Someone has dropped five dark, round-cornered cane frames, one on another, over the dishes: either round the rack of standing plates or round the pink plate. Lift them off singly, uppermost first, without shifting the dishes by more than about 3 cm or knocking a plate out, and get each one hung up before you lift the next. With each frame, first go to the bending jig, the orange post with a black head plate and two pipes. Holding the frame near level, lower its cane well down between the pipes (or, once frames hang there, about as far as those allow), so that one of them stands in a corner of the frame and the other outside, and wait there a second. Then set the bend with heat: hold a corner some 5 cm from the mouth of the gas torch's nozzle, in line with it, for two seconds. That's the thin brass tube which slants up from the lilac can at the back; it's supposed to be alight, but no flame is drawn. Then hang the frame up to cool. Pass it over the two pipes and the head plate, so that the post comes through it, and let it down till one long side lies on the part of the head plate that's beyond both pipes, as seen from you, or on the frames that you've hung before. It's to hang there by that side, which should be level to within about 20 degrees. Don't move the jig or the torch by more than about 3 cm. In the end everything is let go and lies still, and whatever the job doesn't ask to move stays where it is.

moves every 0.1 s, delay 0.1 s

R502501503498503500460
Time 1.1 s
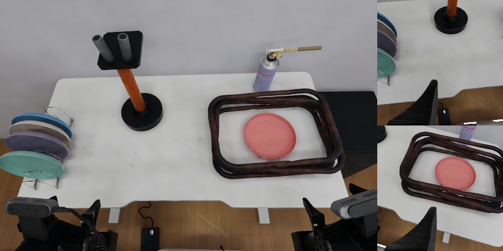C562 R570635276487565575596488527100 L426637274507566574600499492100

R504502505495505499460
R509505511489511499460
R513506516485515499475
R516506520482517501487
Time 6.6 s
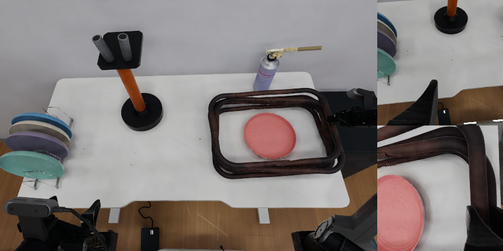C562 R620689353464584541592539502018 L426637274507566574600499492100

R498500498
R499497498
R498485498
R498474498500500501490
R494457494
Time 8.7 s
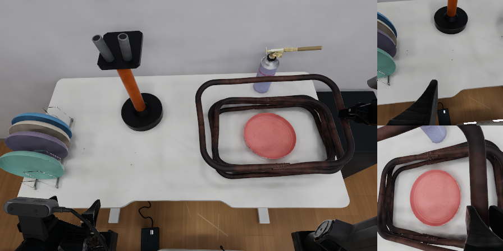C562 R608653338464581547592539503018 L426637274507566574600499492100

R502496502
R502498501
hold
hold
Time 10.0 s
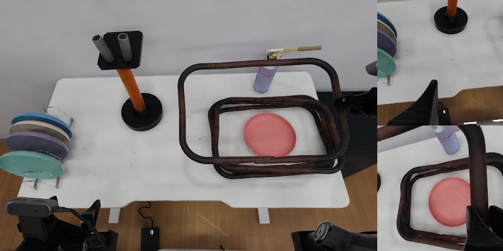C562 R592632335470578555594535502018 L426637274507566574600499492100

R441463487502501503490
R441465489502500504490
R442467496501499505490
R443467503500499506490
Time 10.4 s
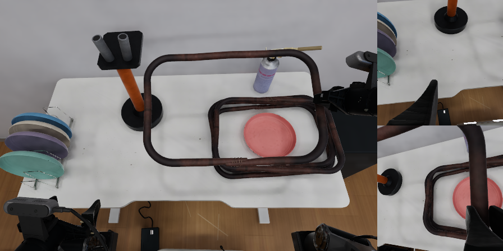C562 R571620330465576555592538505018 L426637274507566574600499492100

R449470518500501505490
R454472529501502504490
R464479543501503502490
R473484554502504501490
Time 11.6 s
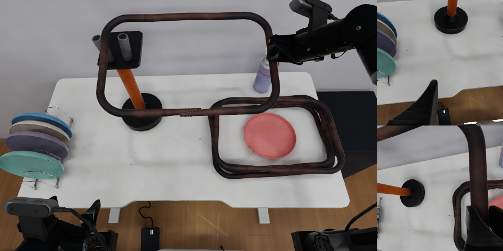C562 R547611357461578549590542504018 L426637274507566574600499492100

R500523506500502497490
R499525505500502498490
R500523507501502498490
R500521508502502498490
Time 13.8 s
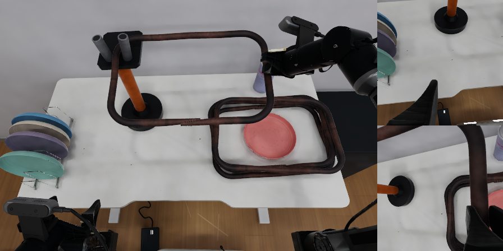C562 R547624357466581547592539500018 L426637274507566574600499492100

R500479503503499501490
R500469504504498502490
R500462504506498503490
R500461504506498503490
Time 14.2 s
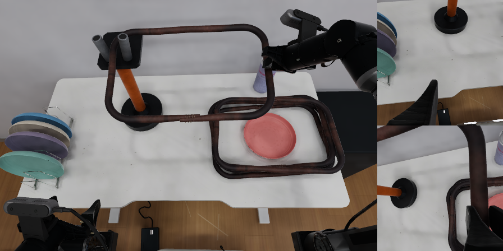C562 R547618359465580549592539502018 L426637274507566574600499492100

R500466498506499504490
R500469491506499504490
R501477474505499503490
R501482460504499503490
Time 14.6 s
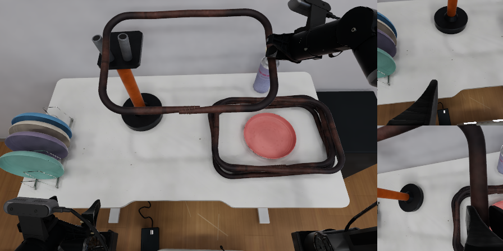C562 R547609358462576553591542505018 L426637274507566574600499492100

R504491450503499502490
R507496447503499501490
R521503461503500500490
R533509476503501499490
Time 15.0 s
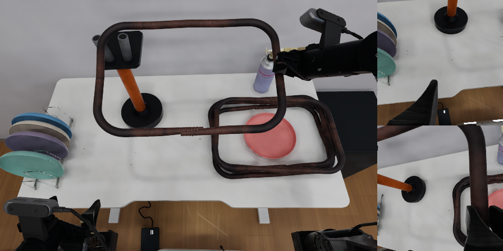C562 R549608342461574554590542507018 L426637274507566574600499492100

R549517497502501498490
R558522509502501498490
R562525516
R562529517502499500490
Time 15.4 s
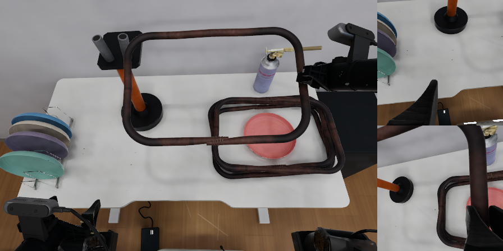C562 R565613341465574558592539506018 L426637274507566574600499492100

R560532517502497502490
R559532516503496503490
R558532516505495504490
R557531515506494505490
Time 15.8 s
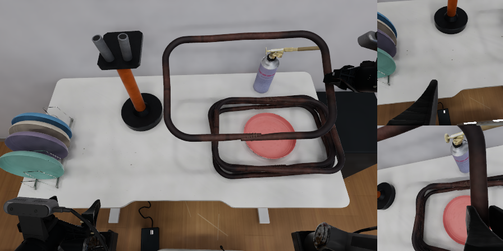C562 R588624348467573560593537506018 L426637274507566574600499492100

R557528516510493505490
R557525517513493505490
R547523517514493506490
R538522517513493506490
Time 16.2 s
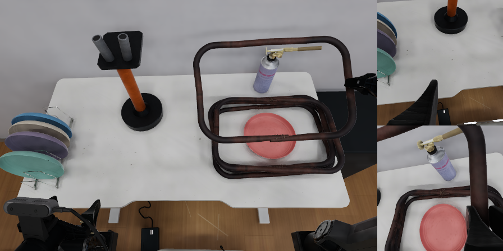C562 R610636354464566565592538512018 L426637274507566574600499492100

R517521517510493507490
R502519517507493508490
R491513513504494508490
R487507510503495507490
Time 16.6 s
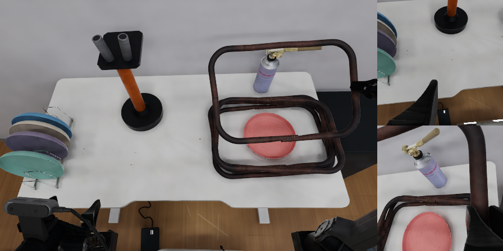C562 R619646359460560569590539518018 L426637274507566574600499492100

R487499505502496506490
R489495503502496505490
R491493501502497504490
R492493500502497504490
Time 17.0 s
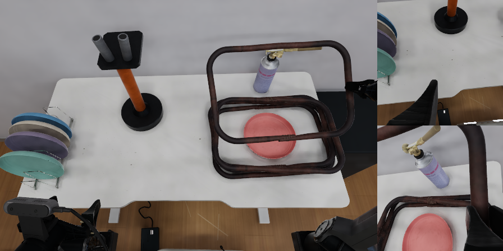C562 R617649361458559569589540520018 L426637274506566574600499492100

R492494500502497505490
R492494500502497505490
R492494499501497504490
R494495499501497503490
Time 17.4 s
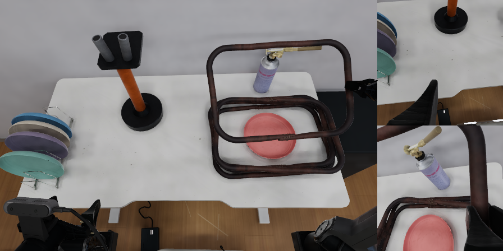C562 R617648362457558569589541521018 L426637274506566574600499492100

R496497499
R499499499
hold
hold
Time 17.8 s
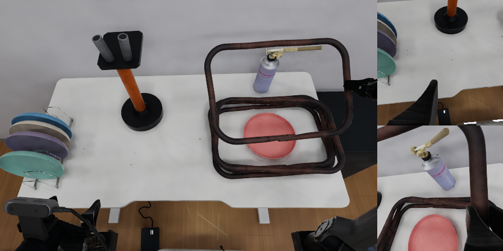C562 R615647361454556569587543523018 L426637274506566574600499492100

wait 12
R492497497
R484493494
R466486487500500499490
R451480482501500497490
R438476477502500496490
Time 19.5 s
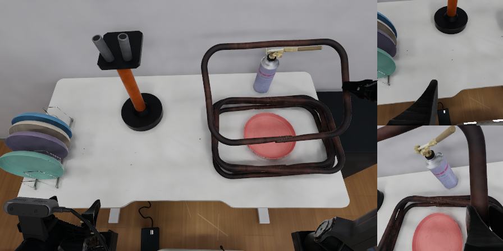C562 R611645358455557569587543522018 L426637274506566574600499492100

R433474474503501496490
R433475472503502496490
R434476472503503496490
R435479471503504497490
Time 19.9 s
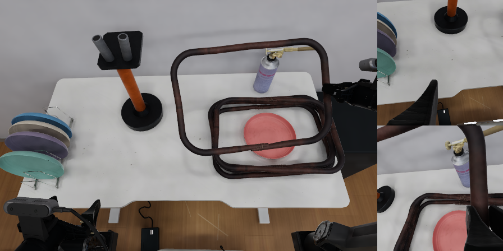C562 R589635350457556570589538525018 L426637274506566574600499492100

R435480471504504498490
R436483472505504498490
R437484473506504498490
R441487480507505499490
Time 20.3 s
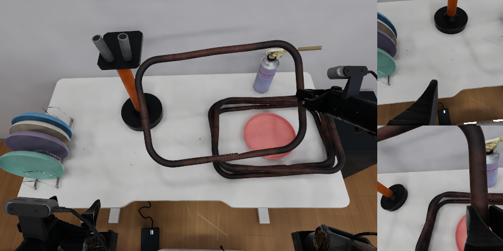C562 R565628340459554573591533527018 L426637274506566574600499492100

R445488487508506500490
R448490498508506499490
R450490507509507499490
R450489514512508500490
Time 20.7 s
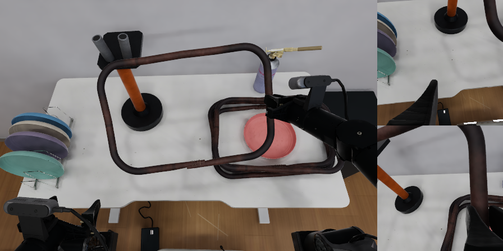C562 R543625335458549577590532529018 L426637274506566574600499492100

R447489519513508500490
R445484523516508502490
R443480524518507502490
R444478527519507504490
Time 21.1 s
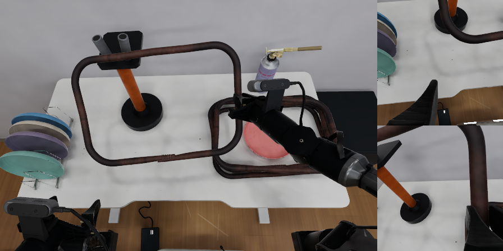C562 R523627339461543581591530528018 L426637274506566574600499492100

R446476529520505505490
R454477536519505506490
R459476542518504506490
R465476548517504506490
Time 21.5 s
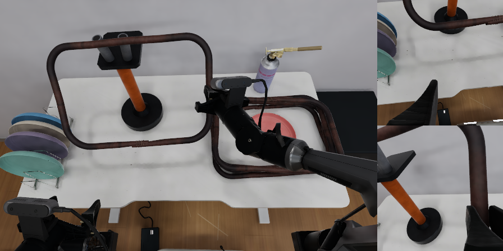C562 R505628348463533587591529528018 L426637274506566574600499492100

R469476552517503506490
R475480550517502505490
R482485549516502504490
R490494541516503503490
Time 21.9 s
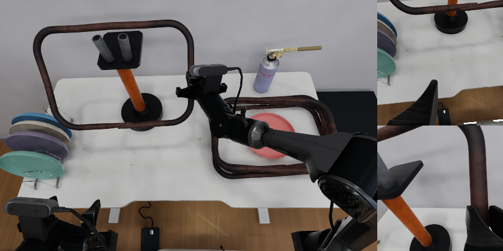C562 R493630363462525589591530530018 L426637274506566574600499492100

R494502534516503502490
R499507528515503502490
R502509524515503502490
R504507522515503502490
